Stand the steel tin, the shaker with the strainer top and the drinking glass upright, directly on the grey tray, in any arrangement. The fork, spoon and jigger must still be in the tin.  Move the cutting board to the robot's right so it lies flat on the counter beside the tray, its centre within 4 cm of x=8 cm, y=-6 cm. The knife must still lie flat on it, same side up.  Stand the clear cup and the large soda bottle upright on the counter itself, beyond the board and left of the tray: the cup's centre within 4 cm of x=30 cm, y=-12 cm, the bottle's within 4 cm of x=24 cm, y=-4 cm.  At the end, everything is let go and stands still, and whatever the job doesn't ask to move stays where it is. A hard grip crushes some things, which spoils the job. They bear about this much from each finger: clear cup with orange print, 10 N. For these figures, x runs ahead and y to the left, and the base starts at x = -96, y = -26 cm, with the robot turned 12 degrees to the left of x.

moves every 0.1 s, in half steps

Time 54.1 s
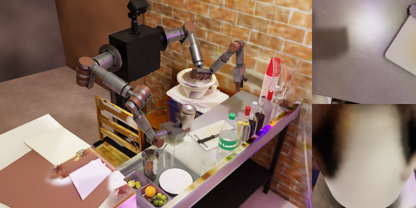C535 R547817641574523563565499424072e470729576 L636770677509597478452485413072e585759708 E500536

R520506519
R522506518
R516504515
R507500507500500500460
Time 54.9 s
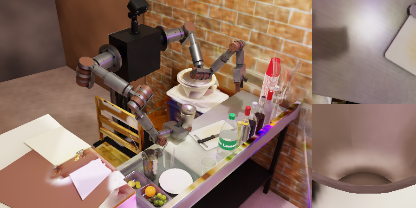C535 R551818644574523563565499424067e472730579 L636770677509597478452485413072e585759708 E500536

R500492500
R500484500
R500458500
R500434500
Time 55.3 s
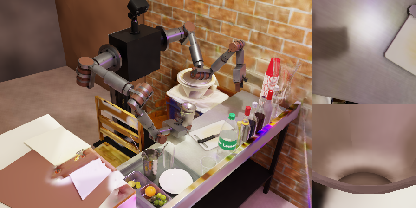C535 R550813644574524563565500424067e472726578 L636770677509597478452485413072e585759708 E500536

R503424500
R501424499
R503456497
R501488499
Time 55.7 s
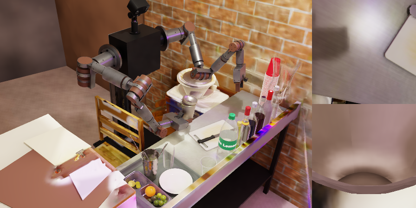C535 R551802644574524563565499424067e472715576 L636770677509597478452485413072e585759708 E500536

hold
hold
hold
hold
R493500493503502500490e496500496
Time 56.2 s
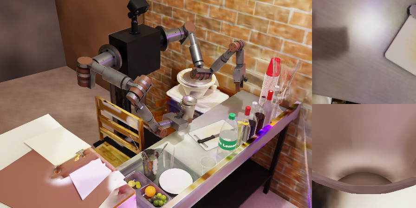C535 R551802644574523563565500424067e471715575 L636770677509597478452485413072e585759708 E500536

R475504471507508501490e485506483
R455512440510516501490e472512468
R434516407513526501490e459518456
R415522380514534503490e449520449
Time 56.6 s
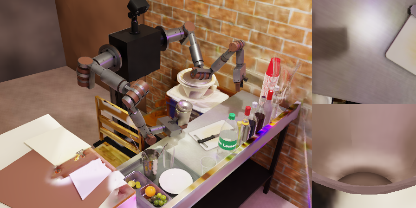C535 R540803629583517553553506415067e465718568 L636770678509597478453485413072e585759708 E500536

R400526359511542503490e441522446
R386528338506550506490e432522443
R372528333500554506490e428520448
R365524334493554507490e430518452
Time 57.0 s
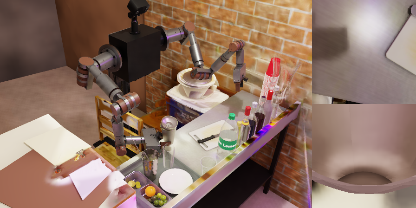C535 R515807594597517518517510402067e452722557 L636770678509597478453485413072e585759709 E500536

R364522350487550510490e436514460
R376516375486542509490e444512469
R401508407487532507490e457508478
R437504447492518506490e476502488
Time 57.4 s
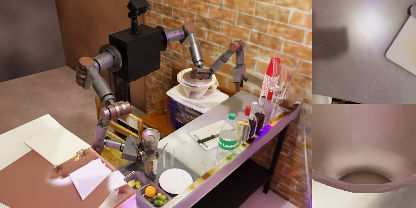C535 R491809570597523488488500401067e441725551 L636770678509597478453485413072e585759708 E500536

R476502482497506503490e491498495
R497500497
hold
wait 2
R507506498
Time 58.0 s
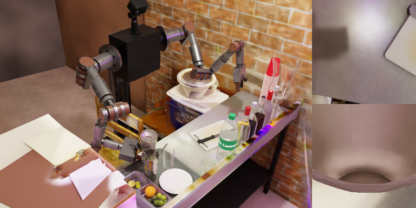C535 R489810569596524487486500401067e440725550 L636770677509597478452485413072e585759708 E500536

R517516497
R521518498
R518518498
R516516498499500501490
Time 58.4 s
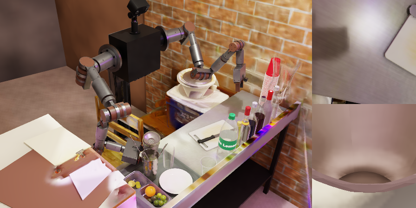C535 R493814568596524487486499401067e441727552 L636770677509597478452485413072e585759708 E500536

R508516500
R501514501
R499514501
R500512500
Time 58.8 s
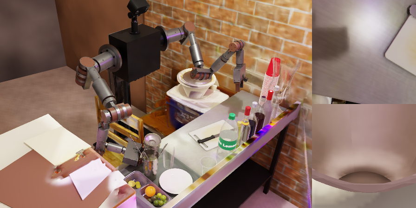C535 R494817568596524487487499401067e442729552 L636770677509597478452485413072e585759708 E500536

R500506500500500500514
R500502500500500500506
hold
hold
